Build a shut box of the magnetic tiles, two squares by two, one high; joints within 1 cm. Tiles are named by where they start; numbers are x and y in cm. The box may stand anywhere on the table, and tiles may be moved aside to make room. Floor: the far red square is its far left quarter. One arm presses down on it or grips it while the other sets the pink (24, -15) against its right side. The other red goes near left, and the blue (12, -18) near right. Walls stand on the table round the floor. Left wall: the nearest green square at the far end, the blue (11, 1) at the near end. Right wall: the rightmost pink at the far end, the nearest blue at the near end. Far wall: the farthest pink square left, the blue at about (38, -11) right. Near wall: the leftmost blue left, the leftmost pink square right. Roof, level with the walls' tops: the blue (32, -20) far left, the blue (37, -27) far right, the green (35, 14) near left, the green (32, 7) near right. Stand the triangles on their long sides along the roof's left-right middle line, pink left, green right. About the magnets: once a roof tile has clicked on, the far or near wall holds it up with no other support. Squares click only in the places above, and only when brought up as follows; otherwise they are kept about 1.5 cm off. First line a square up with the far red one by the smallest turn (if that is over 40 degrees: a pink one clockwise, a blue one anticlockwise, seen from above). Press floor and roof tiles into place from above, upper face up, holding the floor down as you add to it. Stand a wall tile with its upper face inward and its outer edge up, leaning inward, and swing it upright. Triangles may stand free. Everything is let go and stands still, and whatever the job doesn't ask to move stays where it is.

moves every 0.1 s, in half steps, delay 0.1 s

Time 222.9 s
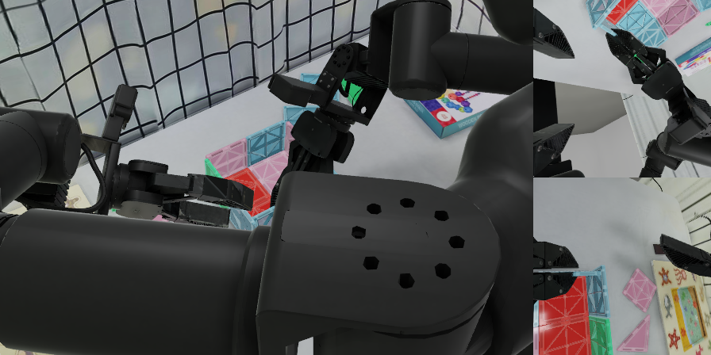C550 R501703398453575453447519583006e611638406 L492672378593538505537413467087e441592314

R511502489514500508495
R511504489516500509495
R513504489522500513495
R511504489511500506494
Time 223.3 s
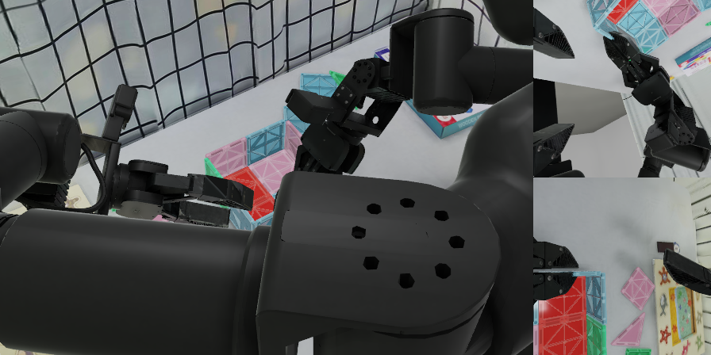C550 R501702397447576462447505585006e617639404 L492672378593538505537413467087e441592314

R508502493497500497495
R505502496494500496495
R504502499
R504502499
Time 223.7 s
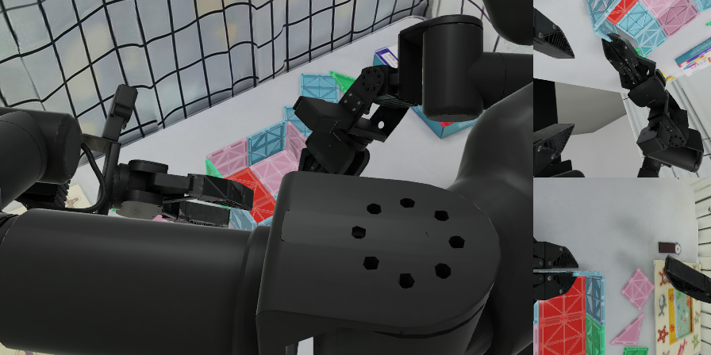C550 R502702396445576466447500585006e620640403 L492672378593538505537413467087e441592314

R504502499
R504502499
R504502499
R504502499
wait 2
R502502499500500500517 L490512502506512510500
R502502499500500500517 L480522503513524518500
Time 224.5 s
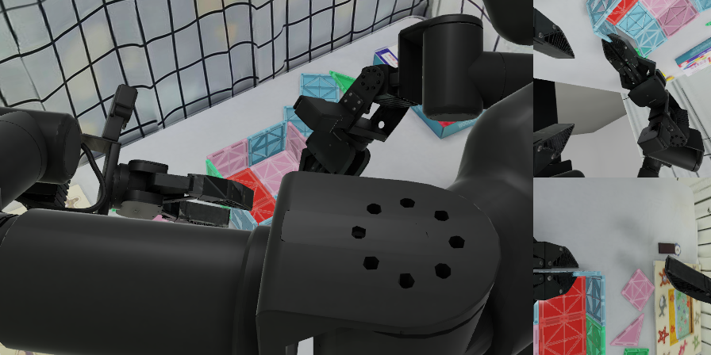C550 R503702396445576465447500585007e621640403 L492673378592539504538414466087e442592314

R511484506505500502514 L477524507519528521500
R518464514508498505505 L474526506518526523500
R517452515520496514500 L475526503517526521500
R513448512531494518500 L476524505517528521500
